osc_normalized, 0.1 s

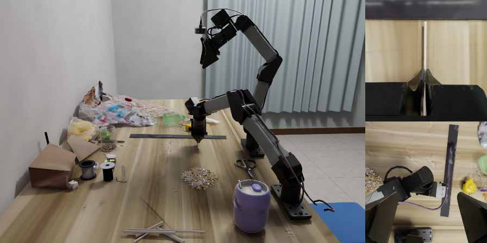R 249 -271 425, 78 -5 -62, 0 -100 7, 87. L 259 -314 27, -7 -69 -72, -100 10 -1, 2. Camera 424 1114 597, -6 -95 -31, -100 6 0

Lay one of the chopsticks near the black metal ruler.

[0.000, 0.000, 0.000, 0.000, 0.000, 0.000, -1.00, 0.000, 0.000, 0.000, 0.000, 0.000, 0.000, 1.00]
